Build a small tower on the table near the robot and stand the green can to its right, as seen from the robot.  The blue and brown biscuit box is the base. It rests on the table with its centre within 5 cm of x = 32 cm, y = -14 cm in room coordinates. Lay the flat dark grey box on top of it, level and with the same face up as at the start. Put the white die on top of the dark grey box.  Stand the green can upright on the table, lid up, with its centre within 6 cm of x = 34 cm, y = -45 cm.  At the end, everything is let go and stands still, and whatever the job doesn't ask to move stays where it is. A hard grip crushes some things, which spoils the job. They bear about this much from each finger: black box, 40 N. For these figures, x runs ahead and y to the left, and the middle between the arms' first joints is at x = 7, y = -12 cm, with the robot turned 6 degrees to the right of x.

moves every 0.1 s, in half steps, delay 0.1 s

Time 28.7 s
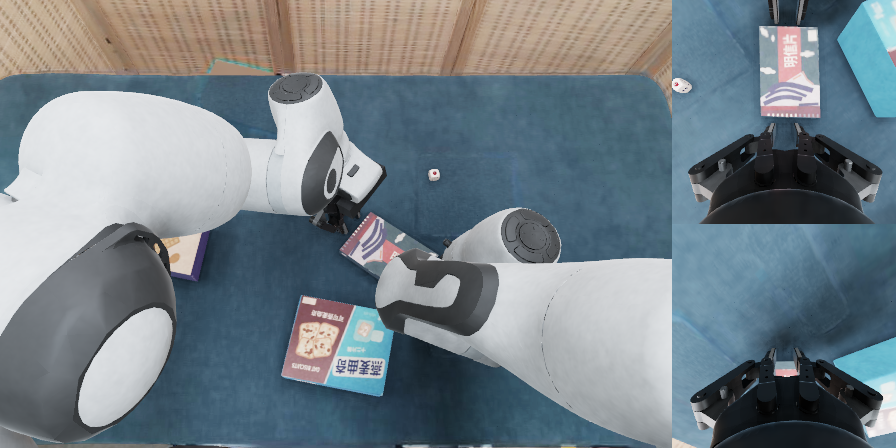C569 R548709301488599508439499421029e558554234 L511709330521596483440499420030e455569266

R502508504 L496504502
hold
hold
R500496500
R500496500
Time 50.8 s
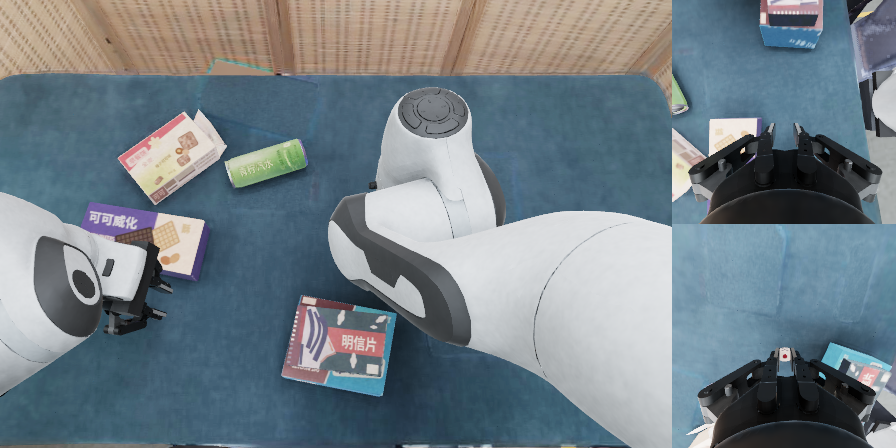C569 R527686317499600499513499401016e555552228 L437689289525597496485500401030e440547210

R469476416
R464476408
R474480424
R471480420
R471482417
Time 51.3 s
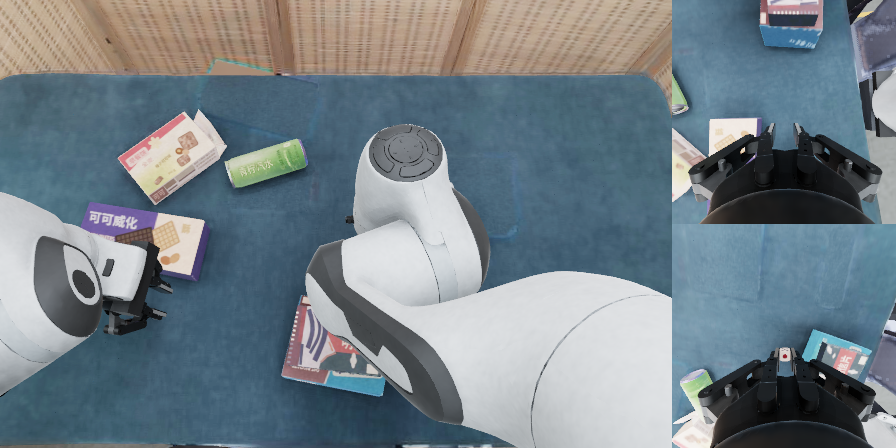C569 R520684304499600499513499401016e555549218 L437689289525597496485500401030e440547210

R464484408
R473486425
R472490422
R471492420
R468496413
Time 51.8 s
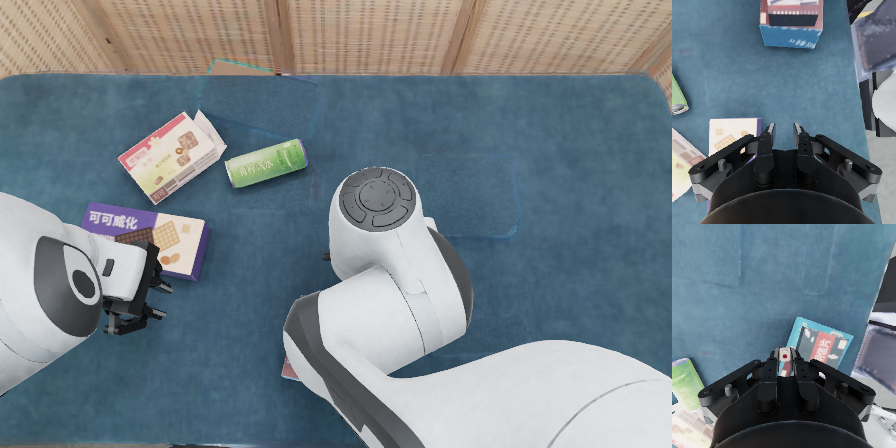C569 R513683292499600499513499401016e555548211 L437689289525597496485500401030e440547210

R476494427
R477498433
R484502441
R485506447
R488506451
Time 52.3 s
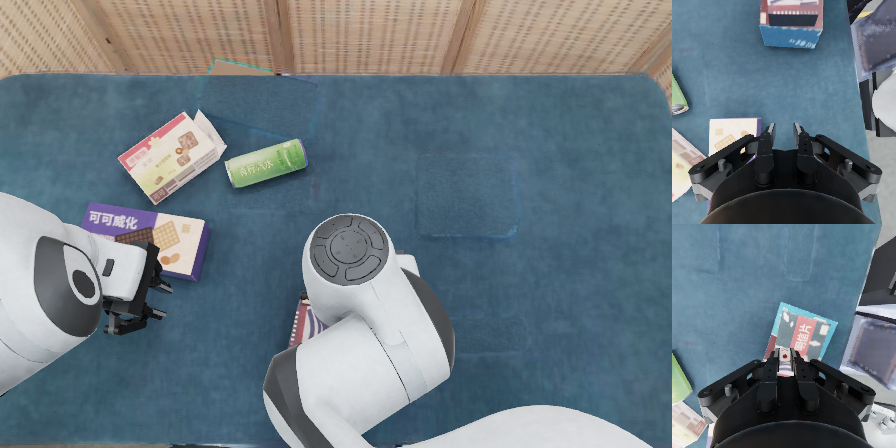C569 R507684280499600499513499401016e555547205 L437689289525597496485500401030e440547210

R491504460
R498506473
R502508480
R505510487
R504514489
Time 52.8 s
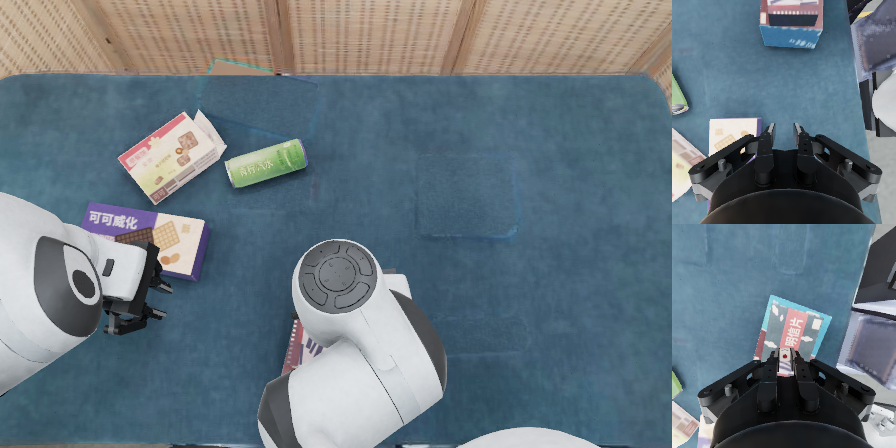C569 R505686277499600499513499401016e555547204 L437689289525597496485500401030e440547210

R504518489
R502518489
R501518491
R501518491
R500516493
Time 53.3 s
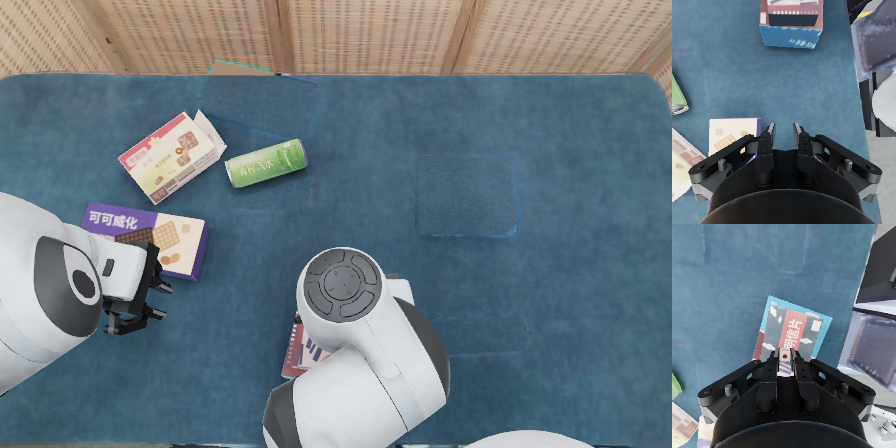C569 R506687276499600500512500401016e555547204 L437689289525597496485500401030e440547210

R500514493
R500512493
R499510495
R499510495
R500510496
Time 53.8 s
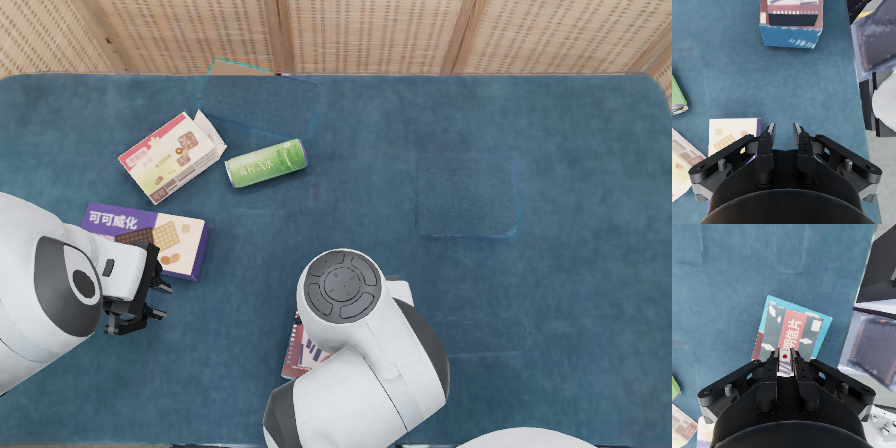C569 R506688276499600500512500401016e555547205 L437689289525597496485500401030e440547210

R502508497
R501504498
hold
hold
hold
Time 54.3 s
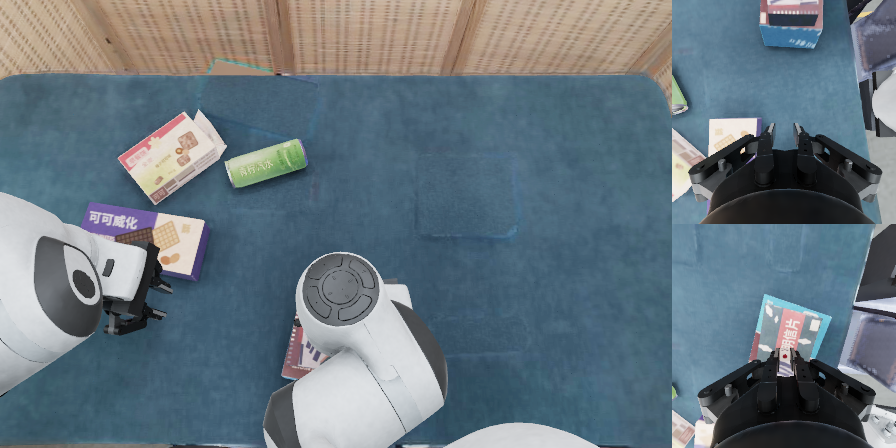C569 R505690275499600500511500401016e554547206 L437689289525597496485500401030e440547210

hold
hold
hold
hold
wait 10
R502500501500500500522
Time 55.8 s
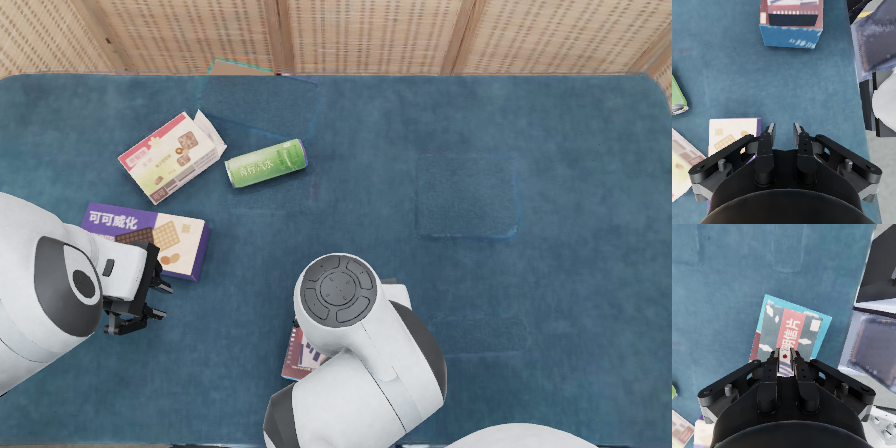C569 R505689275500600500511500401016e554547206 L437689289525597496485500401030e440547210

R502502501500500500522
R502502501498500499522
R501502498498498499514
R501500498
hold
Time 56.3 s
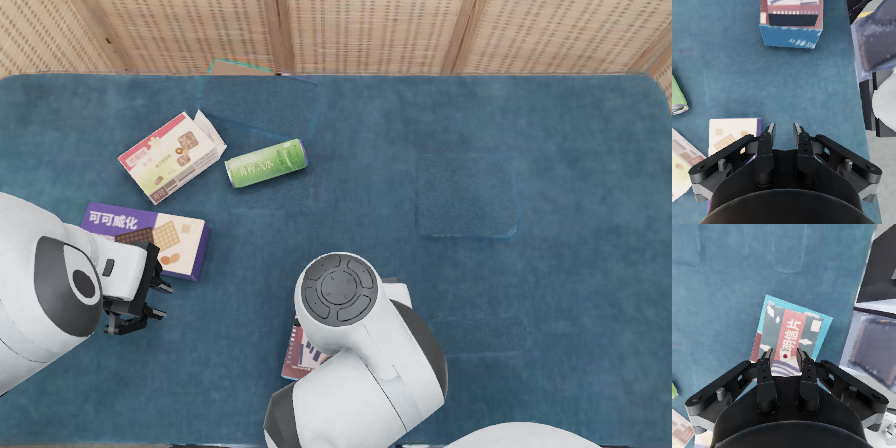C569 R506689276500600500511500401038e554547205 L437689289525597496485500401030e440547210

R501488498
R501474498
R497452505
R495432513
R482438538501496498510
R474454559501494498510
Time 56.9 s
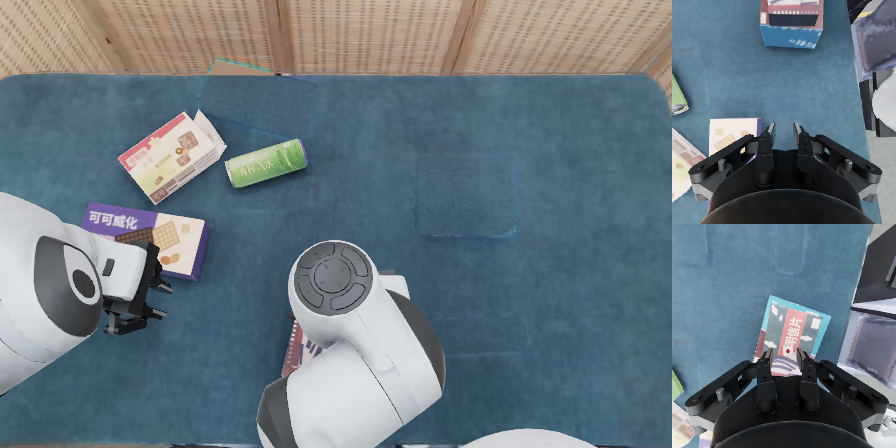C569 R505684277500600500511500401038e555547204 L437689289525597496485500401030e440547210

R466474575500492496510
R477494558498494496500
R473510565496496495510
R469520575494496494509
R464522588494496494509
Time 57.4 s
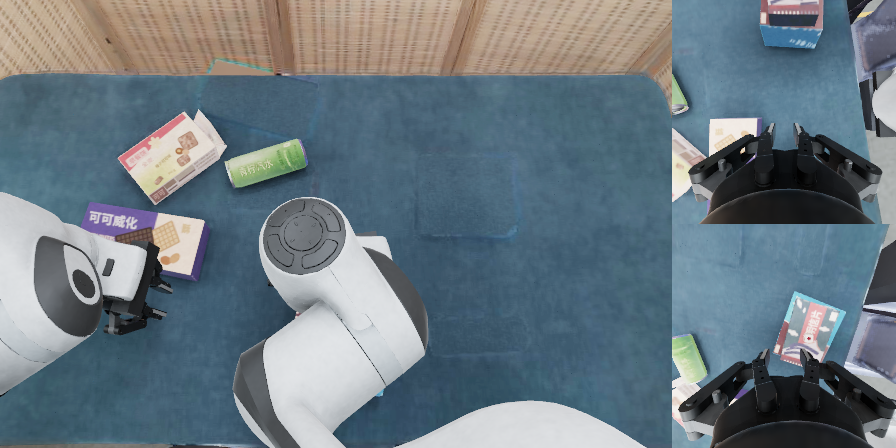C569 R499677288502600504516504401053e554548207 L437689289525597496485500401030e440547210

R467520574493496496500
R465520577493496496509
R463520581494496494509
R459518587494496494508
R466518573495498497500
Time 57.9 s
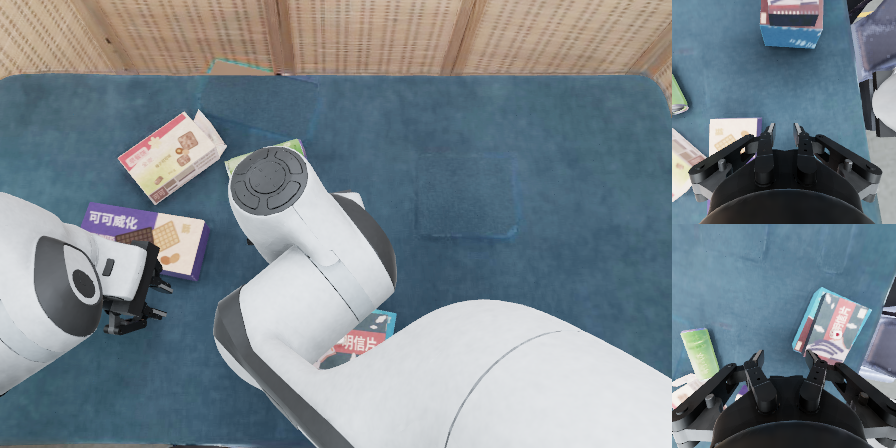C569 R493678303505600504520503402066e549551221 L437689289525597496485500401030e440547210

R464520576495496497509
R463522581496496495509
R458520589496494495509
R464518572495496497500
R460522574495496497508
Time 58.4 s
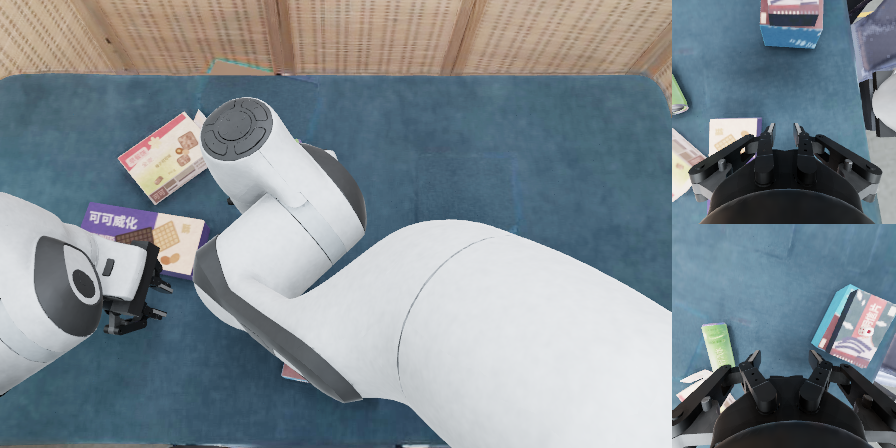C569 R487678317507600505523503403076e545556232 L437689289525597496485500401030e440547210

R458526578496496495508
R453526586496494495508
R460524571495496497500
R456526574495494497500
R454530577496492495500
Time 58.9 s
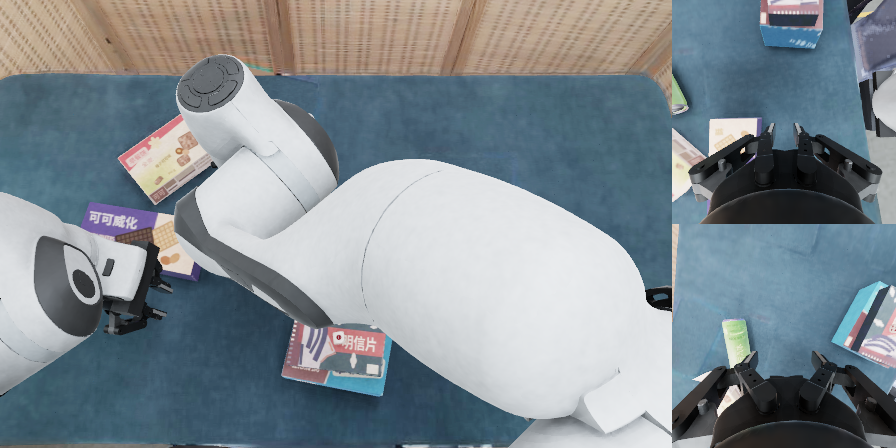C569 R482680329509599505524503403084e541562242 L437689289525597496485500401030e440547210

R450530587496490495500
R456528569496492495500
R454534573495490497500
R457536572495490497500
R458536573495488497500
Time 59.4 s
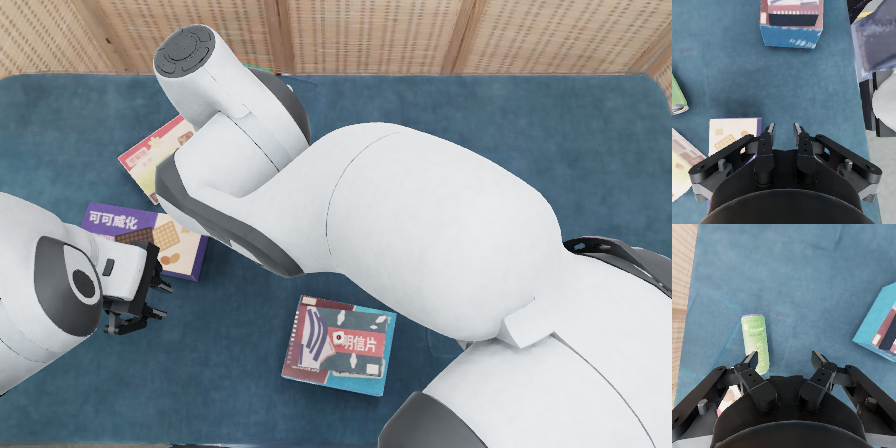C569 R476683341512599506526502403084e536571252 L437689289525597496485500401030e440547210

R462534568495490497500
R467530550495490497500
R470528543496490500500
R474526536496490500500
R477522531496490500500
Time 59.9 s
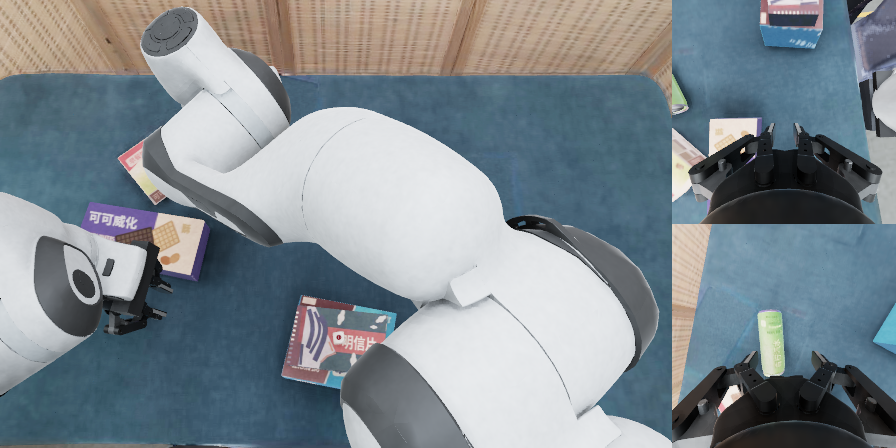C569 R471688351514599506528502404084e531582259 L437689289525597496485500401030e440547210

R482520526496492500500
R481518524496492500500
R482518522496492500500
R482518522496492500500
R482520522496490500500
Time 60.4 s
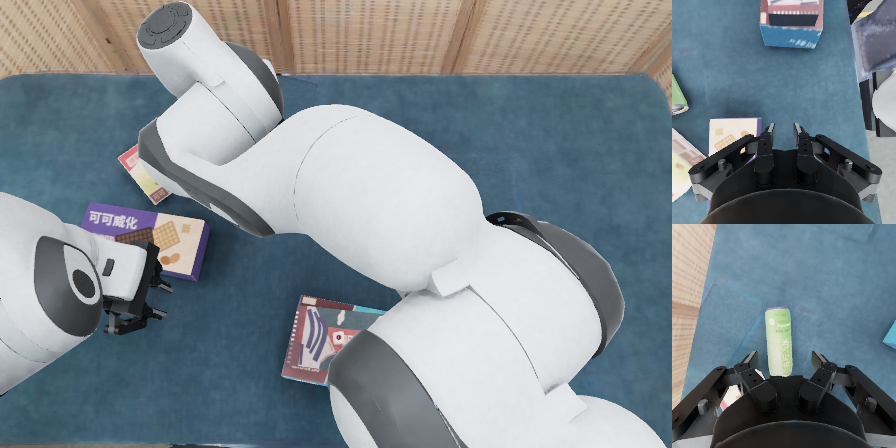C569 R470689355514599506529501404084e529586261 L437689289525597496485500401030e440547210

R485518517496492500500
R488514512496492500500
R489512507496492500500
R491508504496492500500
R492508502496492500500
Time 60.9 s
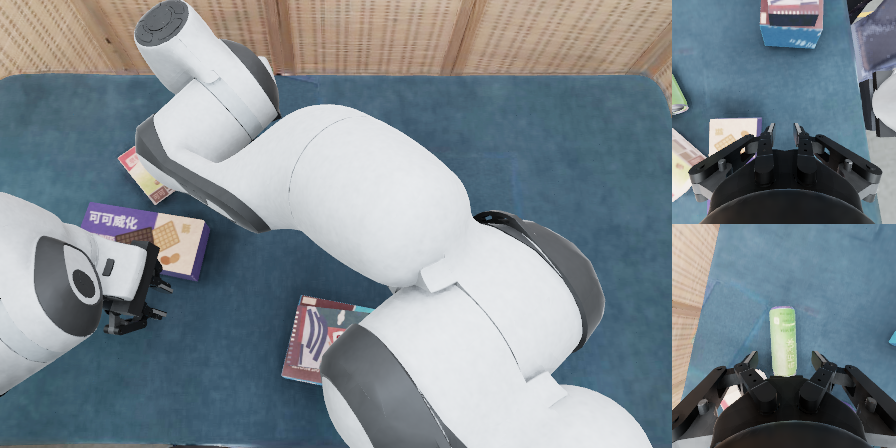C569 R469690357515599506530501404084e528589262 L437689289525597496485500401030e440547210

R492508502496492500500
R493508503496494502500
R493508503
R495506501
R497502498
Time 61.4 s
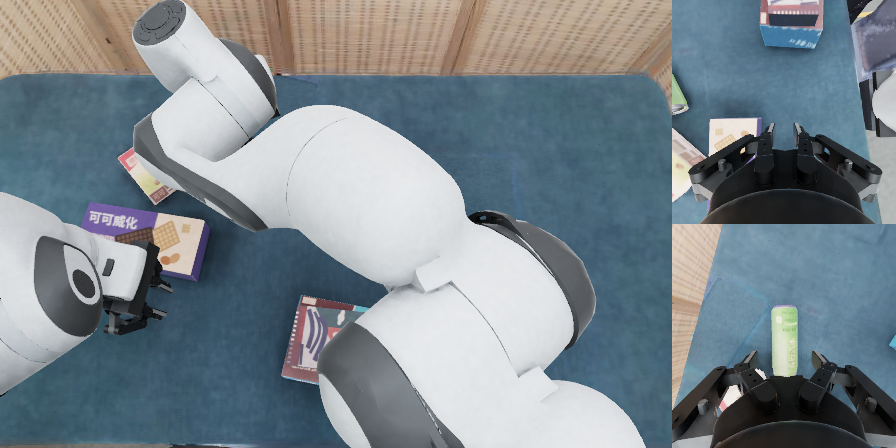C569 R468692357515599505533500406084e527591263 L437689289525597496485500401030e440547210

R498498496
R498496496
R499496495
R499498495
R499498495
R499498495
R500498496
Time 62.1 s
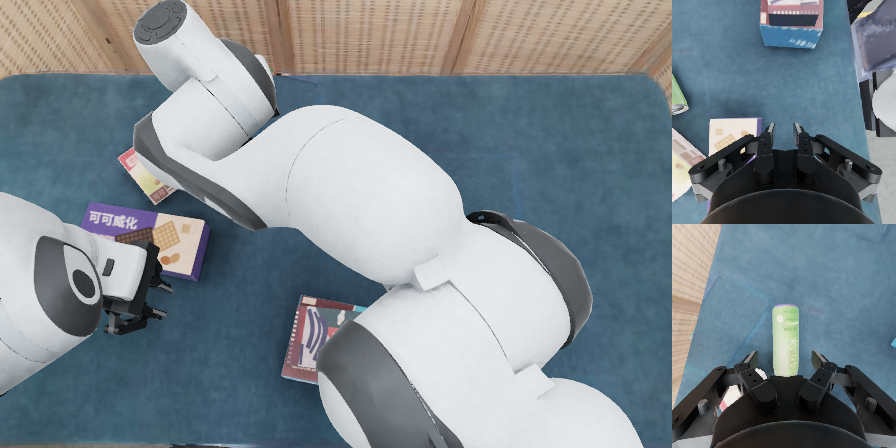C569 R468692358515599505533500406084e527591263 L437689289525597496485500401030e440547210

R502498497
R502498497
R504498498
R504498498
R504498498
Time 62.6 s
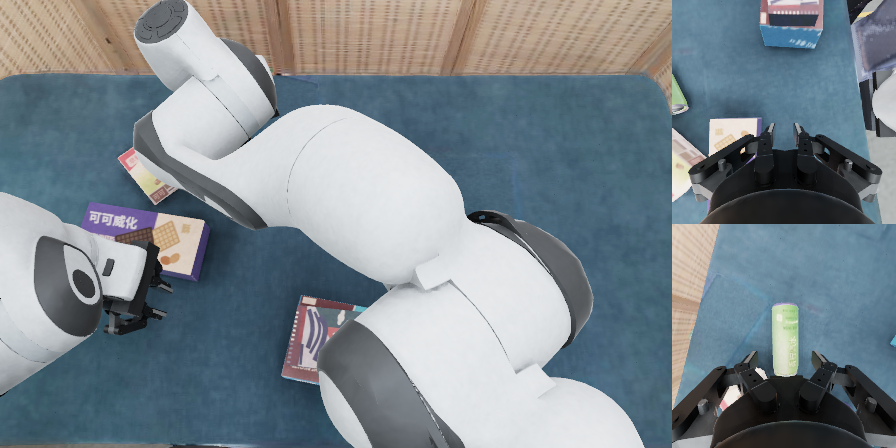C569 R468692357514599504533500406084e527591263 L437689289525597496485500401030e440547210

R502498497
R502498497
R500498496
R502498497
R500510496
R499522495
R496544495
R492564498
R489576503
R488584509
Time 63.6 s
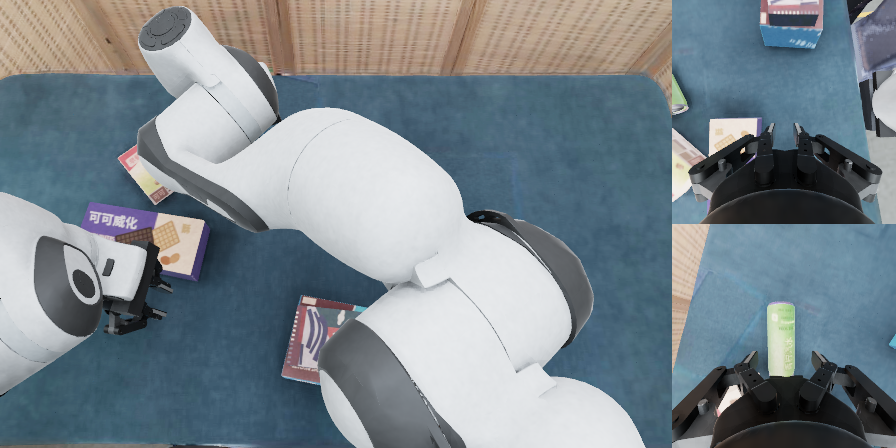C569 R468696355515599502533497406084e527592264 L437689289525597496485500401030e440547210

R487576513
R490566517505500499500
R491548518507500500500
R491536523508500498500
R490526524508502498494
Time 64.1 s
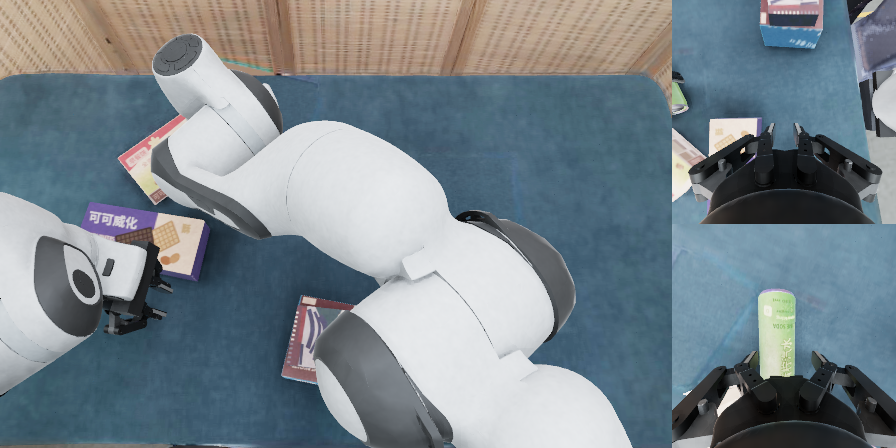C569 R468706354514599501534496406084e527596266 L437689289525597496485500401030e440547210

R493520524508502498494
R490518524510502499486
R490518524508502498491
R490518524508502498487
R491520523508502498495
